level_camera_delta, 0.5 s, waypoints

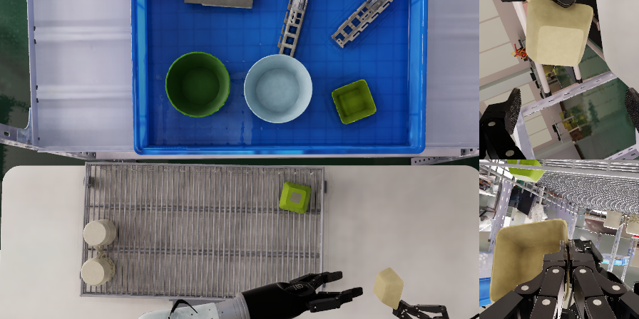R 276 1204 -230, -78 37 51, -45 23 -86, 2. L 187 1169 -184, 95 26 19, -30 92 24, 82. Camera 1366, -4 100 7, 100 4 0

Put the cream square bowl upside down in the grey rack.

R498495502499501502498 L510497481516501495501
